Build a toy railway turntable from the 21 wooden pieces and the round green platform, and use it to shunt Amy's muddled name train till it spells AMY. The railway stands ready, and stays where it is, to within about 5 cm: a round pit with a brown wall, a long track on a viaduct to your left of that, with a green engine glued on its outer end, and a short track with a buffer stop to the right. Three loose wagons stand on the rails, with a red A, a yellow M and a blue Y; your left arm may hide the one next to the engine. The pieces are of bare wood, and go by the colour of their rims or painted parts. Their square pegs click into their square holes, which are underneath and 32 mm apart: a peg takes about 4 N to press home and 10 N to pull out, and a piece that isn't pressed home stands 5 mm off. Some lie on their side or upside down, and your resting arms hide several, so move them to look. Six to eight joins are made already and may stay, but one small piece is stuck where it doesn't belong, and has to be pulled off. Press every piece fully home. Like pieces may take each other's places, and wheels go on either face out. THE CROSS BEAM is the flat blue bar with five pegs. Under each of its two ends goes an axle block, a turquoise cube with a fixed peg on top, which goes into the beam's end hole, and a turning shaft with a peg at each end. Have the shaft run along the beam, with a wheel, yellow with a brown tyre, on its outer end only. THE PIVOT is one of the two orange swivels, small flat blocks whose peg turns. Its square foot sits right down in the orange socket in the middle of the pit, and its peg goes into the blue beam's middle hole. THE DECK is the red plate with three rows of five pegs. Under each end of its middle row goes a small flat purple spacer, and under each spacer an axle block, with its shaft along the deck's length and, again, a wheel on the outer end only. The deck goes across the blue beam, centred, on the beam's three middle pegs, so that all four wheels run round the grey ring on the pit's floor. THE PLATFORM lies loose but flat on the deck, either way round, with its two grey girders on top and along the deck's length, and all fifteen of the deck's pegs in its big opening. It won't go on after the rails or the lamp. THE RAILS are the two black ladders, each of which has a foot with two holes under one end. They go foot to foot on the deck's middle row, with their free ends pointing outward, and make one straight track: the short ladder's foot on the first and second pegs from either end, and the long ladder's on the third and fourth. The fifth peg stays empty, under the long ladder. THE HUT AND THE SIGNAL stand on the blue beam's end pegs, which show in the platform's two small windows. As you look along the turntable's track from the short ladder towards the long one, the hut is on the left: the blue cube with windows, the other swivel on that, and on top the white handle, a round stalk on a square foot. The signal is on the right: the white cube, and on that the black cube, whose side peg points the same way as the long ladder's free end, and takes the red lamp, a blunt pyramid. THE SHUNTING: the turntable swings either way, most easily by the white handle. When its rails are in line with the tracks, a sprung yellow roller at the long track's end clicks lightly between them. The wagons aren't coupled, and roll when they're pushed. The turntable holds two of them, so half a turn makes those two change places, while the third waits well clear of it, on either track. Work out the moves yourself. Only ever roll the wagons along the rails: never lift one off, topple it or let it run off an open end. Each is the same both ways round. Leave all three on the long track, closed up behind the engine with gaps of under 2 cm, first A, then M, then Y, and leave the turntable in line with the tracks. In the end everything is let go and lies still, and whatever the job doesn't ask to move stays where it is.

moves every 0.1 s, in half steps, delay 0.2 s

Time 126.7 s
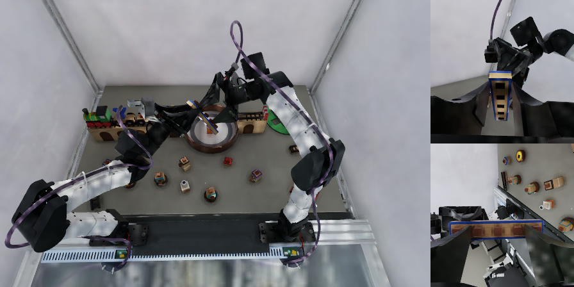C558 R493646369415551511552585503083 L484633366564455563554468422032

R499508496 L501504504
R499508496 L501504504
R499508496 L501504504
R499508496 L501504504
R501508496 L501504504
R501508496 L501504504
R501506496 L501504504
R501508496 L501504504
R501506496 L501504504
R501508496496498499479 L501504504
R501508496496498499479 L501504504
R501508496496498499460
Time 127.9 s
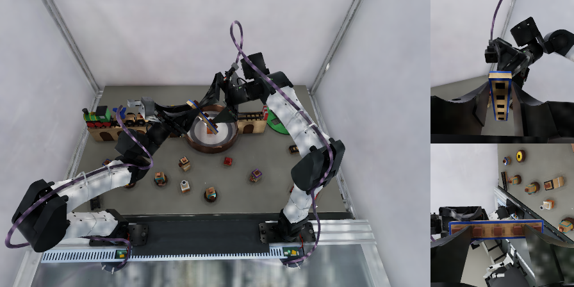C558 R493646369415551511552585502080 L485633366564456563554468422032

R500508494496498499460
R500508494496498499460
R500506494496498499460
R500506494
